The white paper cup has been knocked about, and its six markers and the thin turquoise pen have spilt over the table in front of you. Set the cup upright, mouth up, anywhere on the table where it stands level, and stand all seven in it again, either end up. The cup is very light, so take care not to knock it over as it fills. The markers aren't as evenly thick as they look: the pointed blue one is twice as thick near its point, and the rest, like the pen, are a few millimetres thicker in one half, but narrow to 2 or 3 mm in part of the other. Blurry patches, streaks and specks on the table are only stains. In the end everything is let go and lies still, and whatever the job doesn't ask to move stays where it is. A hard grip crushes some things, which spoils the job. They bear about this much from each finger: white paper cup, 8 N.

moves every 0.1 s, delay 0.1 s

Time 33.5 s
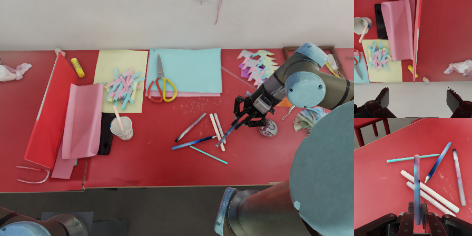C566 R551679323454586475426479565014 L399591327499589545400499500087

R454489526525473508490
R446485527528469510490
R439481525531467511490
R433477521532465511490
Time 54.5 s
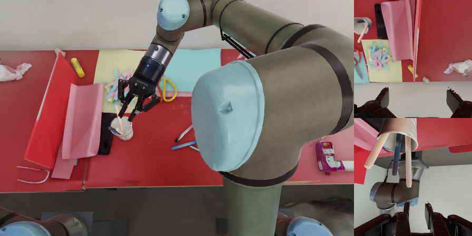C566 R465642313458527414590507458026 L399591327499589545400499500087

R506492501506492492500
R502496500503496496500
hold
hold
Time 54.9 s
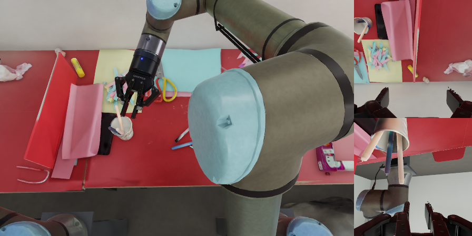C566 R467640313469537412594501467026 L399591327499589545400499500087

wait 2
R501501499
R503506497502499498500
R507513493504497496500
R512520489507495493500
R516526486509493490500
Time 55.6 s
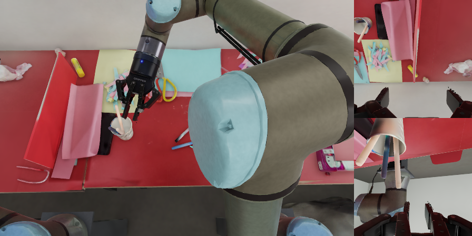C566 R468643312472540413595499469026 L399591327499589545400499500087

R519532486512493487500
R521536487515493485500
R524539489518493484500
R525541492520494483500
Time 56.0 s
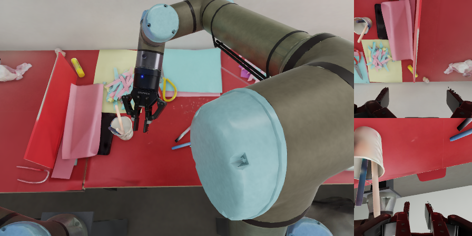C566 R475655307487557419596487476026 L399591327499589545400499500087

R527542495522495483500
R527541499525498483500
R527537503527499483500
R526533508529502483500
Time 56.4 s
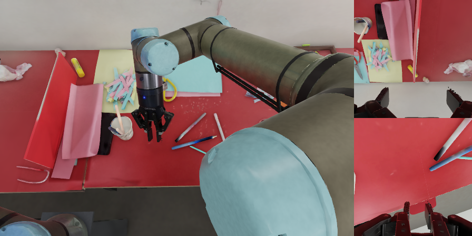C566 R485670306506578438593473476026 L399591327499589545400499500087

R526528511530504484500
R525522513531506487500
R523515514532507489500
R521509514531508491500
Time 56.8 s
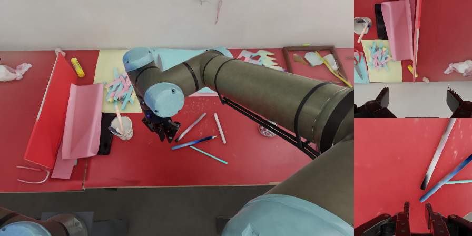C566 R494680310520593471586468460026 L399591327499589545400499500087

R520503513530509493500
R519498512528510496500
R517494510527510497500
R515492509524509499500
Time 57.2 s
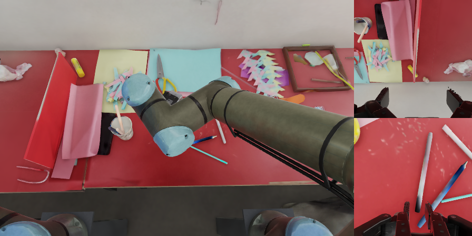C566 R501681315527596504578480440026 L399591327499589545400499500087

R513491506521508500500
R511491504517507501500
R508492502512506500500
R505494502507503500500
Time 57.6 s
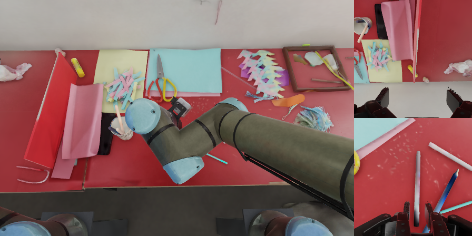C566 R506678317529593525571497430026 L399591327499589545400499500087

R502497501503501500500
hold
hold
hold
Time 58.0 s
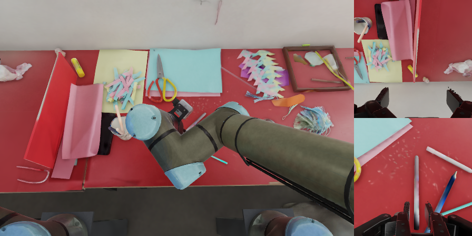C566 R507677317529591528570500428026 L399591327499589545400499500087

hold
R500505500500500500494
R500511500500500500494
R501517500500500500494
R501518499
R501518500
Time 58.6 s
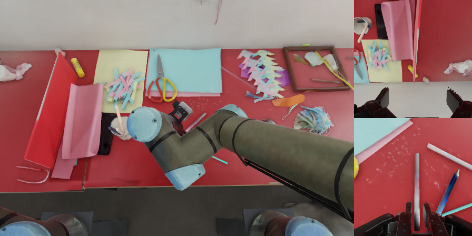C566 R507681317529591528570500429021 L399591327499589545400499500087

R500517500
R500512500
R500509500
R500507500
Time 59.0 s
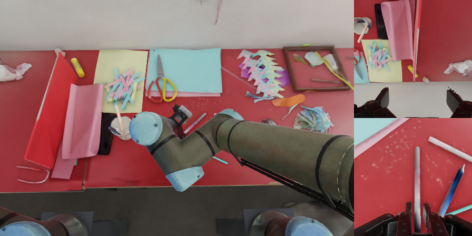C566 R507686317529591528570500429021 L399591327499589545400499500087

R501507500
R501505499
R501503500500500500480
R500501500500500500480
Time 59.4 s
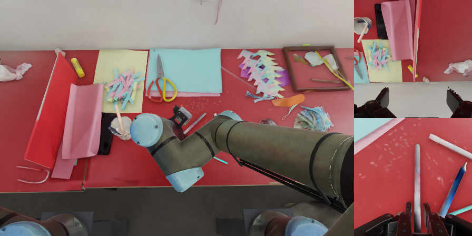C566 R507688317529591528570500429020 L399591327499589545400499500087

R500501500500500500481
hold
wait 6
R500494500
R500488500
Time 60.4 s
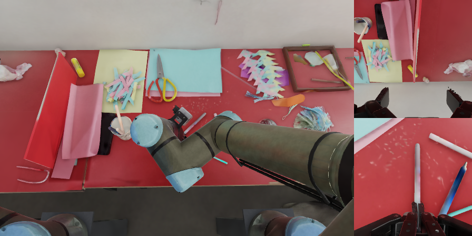C566 R507689317529591528570500429004 L399591327499589545400499500087

R500482501
R499486501
R499486501499502504497
R499485501497504507497
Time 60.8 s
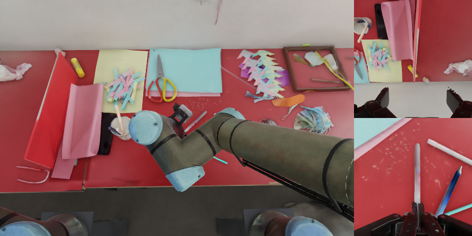C566 R507684317529592528570500428004 L399591327499589545400499500087

R499484501497504508497
R499485501497504507497
R499485501497504508497
R500485501497504507497
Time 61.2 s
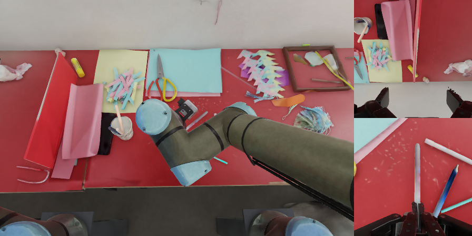C566 R507679317522595523566503425004 L399591327499589545400499500087

R499490501499502505497
R499496501
hold
hold
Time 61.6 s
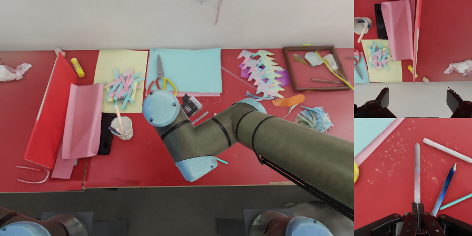C566 R506676317517596521564505423004 L399591327499589545400499500087

hold
R497499501500501501497
R488497501498503505497
R474494502496506510497
R460490502493508516497
R449484503491510520497
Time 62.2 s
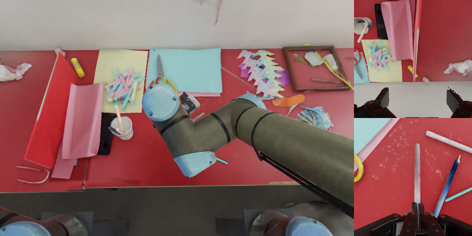C566 R501675317510598517560507420004 L399591327499589545400499500087

R440477503489512523497
R434468503487514525497
R431460503485515526497
R431451503483515527497
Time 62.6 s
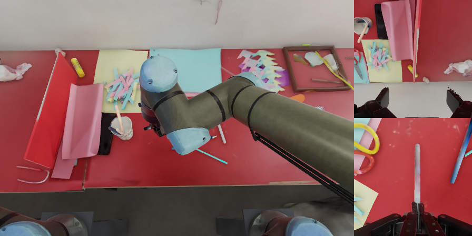C566 R479666318483598503544510411004 L399591327499589545400499500087

R433445503482514526497
R439440503482513525497
R446438503483511522497
R455441503484509520497
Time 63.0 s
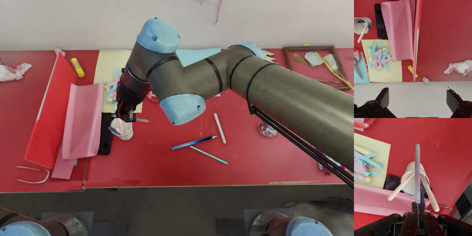C566 R455646319452587488526501403004 L399591327499589545400499500087

R464447503486507516497
R475459502489505512497
R485473502493503507497
R494489501497502504497
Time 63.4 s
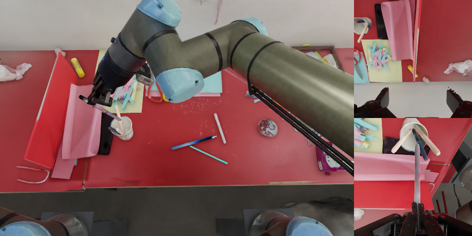C566 R443629319435573479518489402004 L399591327499589545400499500087

R498497501
hold
hold
hold
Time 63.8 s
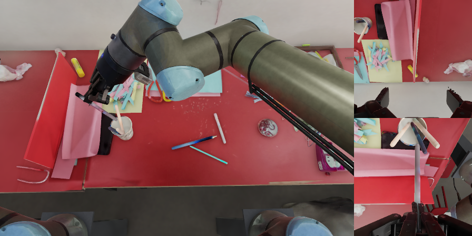C566 R442627320433571479517488402004 L399591327499589545400499500087

R500505500
R500511500
R500516500
R500517500
R501517500500499500497
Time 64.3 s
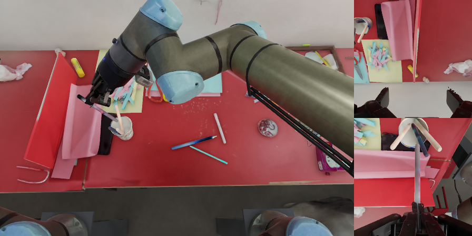C566 R442630320433571479517488402004 L399591327499589545400499500087

R501515500
R501515500
R500516500
R500518500
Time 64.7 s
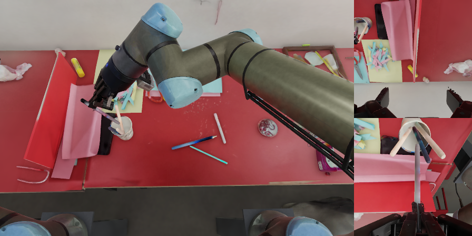C566 R442636320433571479518488402004 L399591327499589545400499500087

R500518500
R501518500
R501515499
R501515500
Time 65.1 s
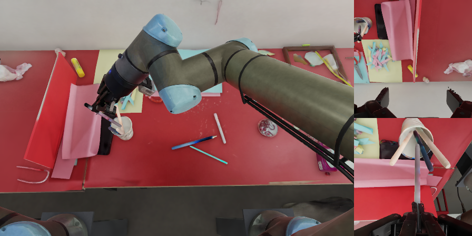C566 R442642319433571479518488402004 L399591327499589545400499500087

R500515500
R500518500
R500518500
R500518500
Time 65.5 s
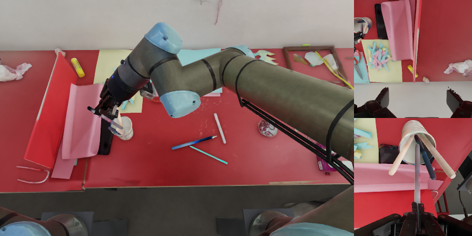C566 R442647320433571479518488402004 L399591327499589545400499500087

R500517500
R500517499
R500516499
R500513500
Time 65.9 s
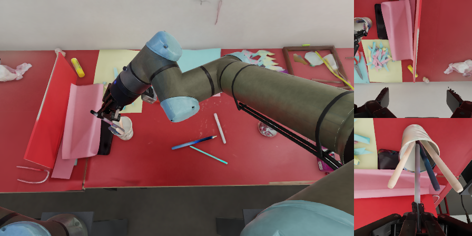C566 R442654320433571479518488402004 L399591327499589545400499500087

R500511500
R500507500500500500523
R500504499500500500523
R500501499500500500523
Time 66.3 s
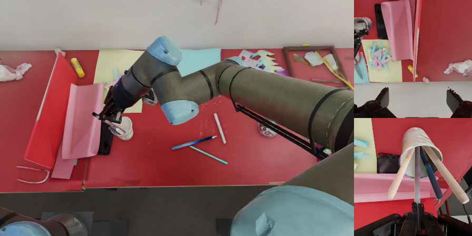C566 R442656320433571479518488402010 L399591327499589545400499500087

R500501499500500500510
hold
hold
hold
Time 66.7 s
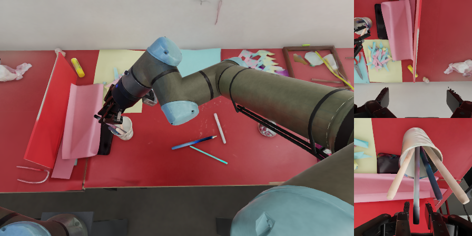C566 R442656320433571479518488402027 L399591327499589545400499500087

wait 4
R503495501
R505489502
R508484503
R507483504
R506488503
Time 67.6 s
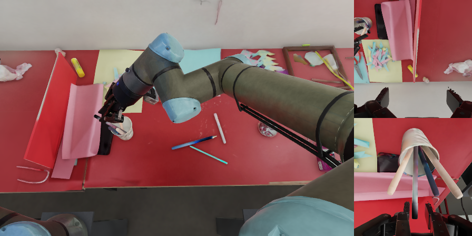C566 R444653320433571479518488402027 L399591327499589545400499500087

R503487502497503496500
R501486501494507492500
R500482501492510489500
R500483500492510489500
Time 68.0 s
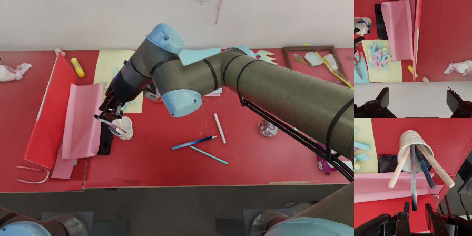C566 R445649320436574479512482402027 L399591327499589545400499500087

R501483501492510489500
R501483501491510489500
R501488501494507494500
R500493500498503498500
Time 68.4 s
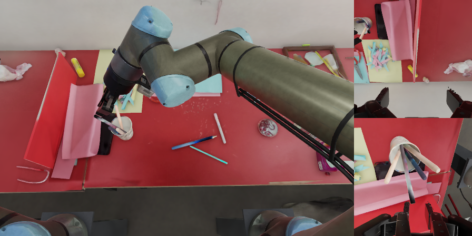C566 R445643320444580478497471404027 L399591327499589545400499500087

hold
hold
hold
hold
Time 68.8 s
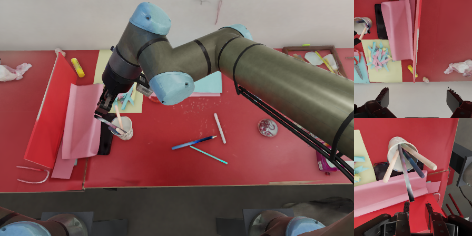C566 R445642320444580478495471404027 L399591327499589545400499500087

R505505504498502497500
R521518514494508491500
R544537526487516482500
R570553535482525473500
R590561536477530466500
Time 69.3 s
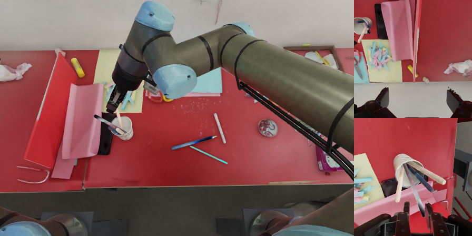C566 R455650326453585476479463409027 L399591327499589545400499500087

R608561530475534461500
R619556521474534459500
R623547510475533457500
R619536502476529459500
